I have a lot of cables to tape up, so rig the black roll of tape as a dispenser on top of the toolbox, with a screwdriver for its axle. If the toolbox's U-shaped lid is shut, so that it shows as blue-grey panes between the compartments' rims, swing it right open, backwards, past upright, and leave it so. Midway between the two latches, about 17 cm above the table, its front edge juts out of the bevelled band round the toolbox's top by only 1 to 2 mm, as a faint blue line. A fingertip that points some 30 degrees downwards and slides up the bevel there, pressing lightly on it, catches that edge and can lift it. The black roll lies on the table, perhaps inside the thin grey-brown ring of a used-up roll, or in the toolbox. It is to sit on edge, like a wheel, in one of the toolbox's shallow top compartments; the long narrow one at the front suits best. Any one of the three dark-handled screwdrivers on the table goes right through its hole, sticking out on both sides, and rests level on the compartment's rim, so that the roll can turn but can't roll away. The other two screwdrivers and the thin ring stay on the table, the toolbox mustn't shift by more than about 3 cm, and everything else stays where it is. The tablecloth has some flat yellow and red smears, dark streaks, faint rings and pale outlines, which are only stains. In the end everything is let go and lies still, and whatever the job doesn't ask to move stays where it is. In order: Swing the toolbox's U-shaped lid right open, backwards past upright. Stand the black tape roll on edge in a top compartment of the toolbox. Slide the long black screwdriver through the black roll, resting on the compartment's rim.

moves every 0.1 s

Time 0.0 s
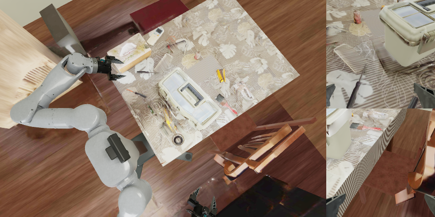C580 R548740181548558565581497442079e441711123 L440743350579559513518498402079e342699280

R499502511498499502493
R497504521496498503493
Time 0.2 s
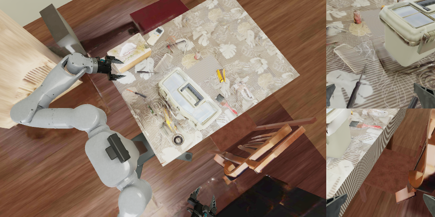C580 R548741183547560564581498442074e443711123 L440743350579559513518498402079e342699280

R493507543492494506480
R491511557488493509483
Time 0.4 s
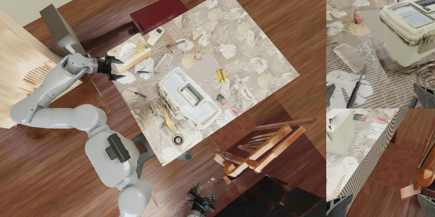C580 R547742189544565562582499443065e447710122 L440743350579559513518498402079e342699280

R488510566488491509475
R488509567489492508482e577488498
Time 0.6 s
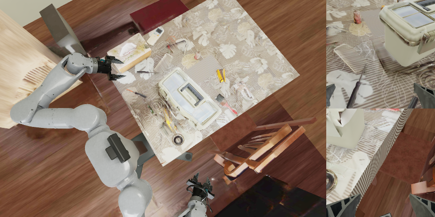C580 R545745204535575556584501446044e463708119 L440743350579559513518498402079e342699280

R487508567491494506481e580477505
R483511566490495506488
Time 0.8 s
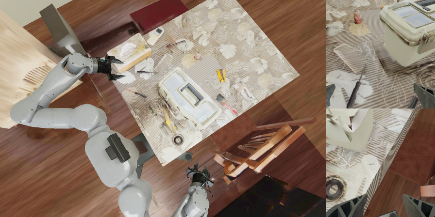C580 R544747217530579553585503447032e479704120 L440743350579559513518498402079e342699280

R480512564490497505486
R478511567491499503490e586478541
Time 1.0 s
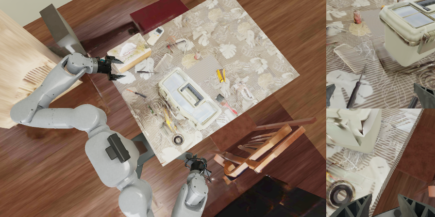C580 R542748228528583548584502446023e494700125 L440743350579559513518498402079e342699280

R475512570492500502487e587479556
R471514571492500503491e584481572
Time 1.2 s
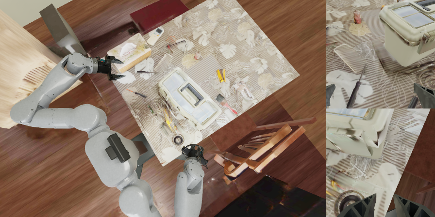C580 R540750238528585545583502444017e506697131 L440743350579559513518498402079e342699280

R468512568495499500490e568485575
R469507564500498497494
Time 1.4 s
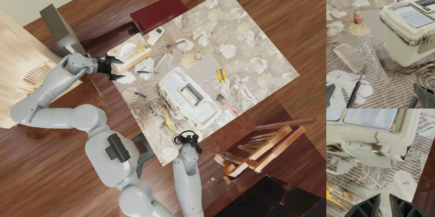C580 R534752255529586542582500443007e523694149 L440743350579559513518498402079e342699280

R463506558505498495500
R460506554509498493500
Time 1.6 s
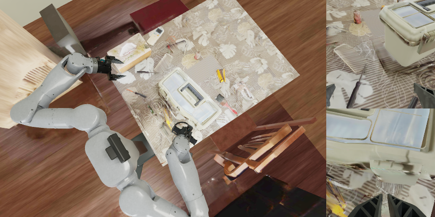C580 R528752266534582546581499442005e530693162 L440743350579559513518498402079e342699280

R453505550513497491500
R450505548516497490500
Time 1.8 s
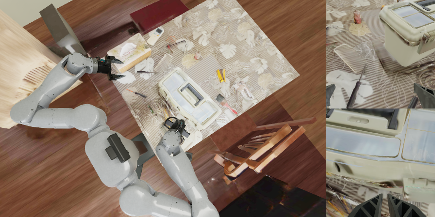C580 R523752275540575553581498441005e533695171 L440743350579559513518498402079e342699280

R455506537513497493495
R463507527509497496495
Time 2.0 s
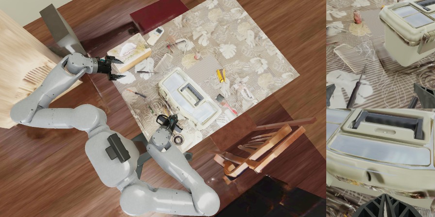C580 R514752284545564562581499442000e536699185 L440743350579559513518498402079e342699280

R480505514504498498500e500500529
R491505504e500494512
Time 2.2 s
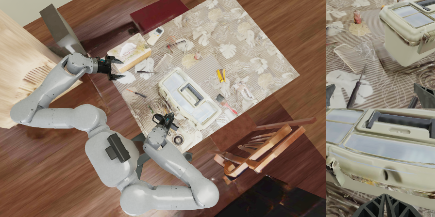C580 R510754287544563564582500443000e536699190 L440743350579559513518498402079e342699280

hold
hold
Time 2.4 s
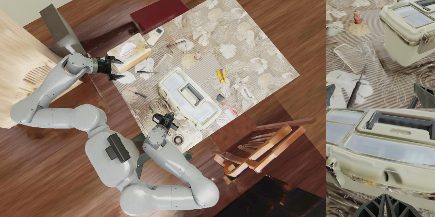C580 R510754287544563564582500443000e536699190 L440743350579559513518498402079e342699280

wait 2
R503506503503500499500
R505511506505500497500
